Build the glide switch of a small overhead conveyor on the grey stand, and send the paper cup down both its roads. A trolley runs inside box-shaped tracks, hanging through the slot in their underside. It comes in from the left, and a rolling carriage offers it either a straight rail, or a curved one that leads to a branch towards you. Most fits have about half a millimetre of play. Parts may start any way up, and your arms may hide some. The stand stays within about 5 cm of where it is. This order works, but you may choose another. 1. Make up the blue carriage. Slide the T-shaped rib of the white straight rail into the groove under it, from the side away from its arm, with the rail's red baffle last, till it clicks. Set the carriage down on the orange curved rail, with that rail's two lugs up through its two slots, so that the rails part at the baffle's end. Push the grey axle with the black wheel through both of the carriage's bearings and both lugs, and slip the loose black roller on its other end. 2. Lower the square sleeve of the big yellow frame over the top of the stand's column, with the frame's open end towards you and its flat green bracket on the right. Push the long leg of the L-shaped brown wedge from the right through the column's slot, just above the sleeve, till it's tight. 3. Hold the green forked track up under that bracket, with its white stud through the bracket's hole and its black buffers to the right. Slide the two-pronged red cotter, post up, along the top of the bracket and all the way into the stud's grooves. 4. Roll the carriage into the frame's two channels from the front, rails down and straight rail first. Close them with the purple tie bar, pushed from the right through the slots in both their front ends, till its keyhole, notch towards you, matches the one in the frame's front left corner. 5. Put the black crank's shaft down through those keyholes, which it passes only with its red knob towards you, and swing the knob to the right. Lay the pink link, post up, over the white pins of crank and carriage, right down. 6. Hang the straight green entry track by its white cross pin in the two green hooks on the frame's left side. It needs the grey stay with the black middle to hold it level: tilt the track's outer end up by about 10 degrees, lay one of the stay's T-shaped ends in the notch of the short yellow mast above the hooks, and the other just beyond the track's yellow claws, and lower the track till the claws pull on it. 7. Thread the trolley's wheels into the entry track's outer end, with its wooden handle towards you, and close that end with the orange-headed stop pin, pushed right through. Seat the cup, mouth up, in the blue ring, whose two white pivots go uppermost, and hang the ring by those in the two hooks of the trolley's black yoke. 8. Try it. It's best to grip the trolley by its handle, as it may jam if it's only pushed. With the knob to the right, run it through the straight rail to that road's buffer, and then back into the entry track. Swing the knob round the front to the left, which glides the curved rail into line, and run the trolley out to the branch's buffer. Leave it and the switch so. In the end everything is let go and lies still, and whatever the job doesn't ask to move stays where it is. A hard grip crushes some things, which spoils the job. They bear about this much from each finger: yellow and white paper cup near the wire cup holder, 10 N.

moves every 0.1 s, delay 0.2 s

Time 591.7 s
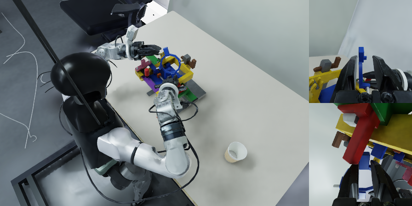C559 R519643367522535591409541506015e516630282 L507621378596478481473462411024e431663392

R499496501
R500496501
R500496501
R500497501
R500498501
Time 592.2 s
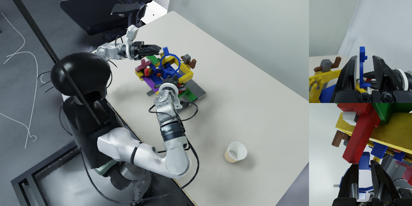C559 R519642367522534591410542507015e516630282 L507621378596478481474462411024e431663392

hold
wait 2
L505500501499499500500
L510501502499498500500
L509501501
L508500500
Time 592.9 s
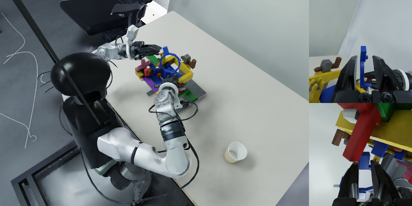C559 R519642368522533592410542507015e517630283 L508621379596477482474461412024e432663392

L508499498
L509498498e515502497
L509498498e516503496
L507499498
L506498500
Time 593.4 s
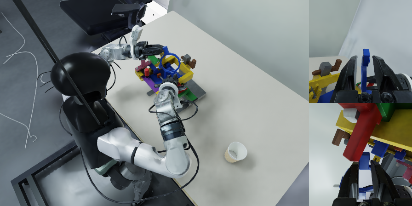C559 R519642368522533592410542507015e517630283 L512621378596477483474460412024e436663391

L507498498
L505498498
L503500497
L501500498501500500476
L501500497501500500476
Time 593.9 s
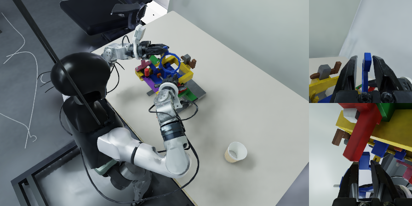C559 R519642368522533592410542507015e517630283 L514620378596477484476461411024e439664391

L501500497501501500489
L501500498501500500492
L500500498501500500492
L500500498500501500492
hold
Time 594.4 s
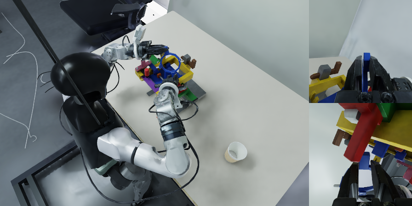C559 R519642368523533592410542507016e516630283 L514620378596477484476461411009e440664391

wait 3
R499500500500500500514
R499501501500500500513
R497499495500500500510
R497498489 L499498501
R497497486
R496500492
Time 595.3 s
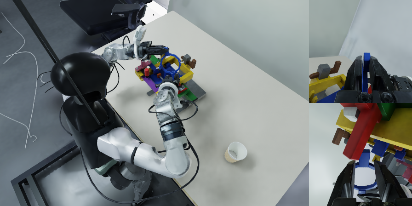C559 R519641366523532592410543508027e516630281 L514621378596478483475461411009e440664391

R497500493
R498501493
R499501491
R498501492
R498500492
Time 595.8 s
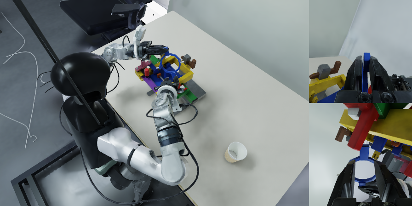C559 R518639363523532592410543507027e513628277 L514620378596478483475461411009e440663391

R498501493
R499502496
R500503498
R501503499
R502503499
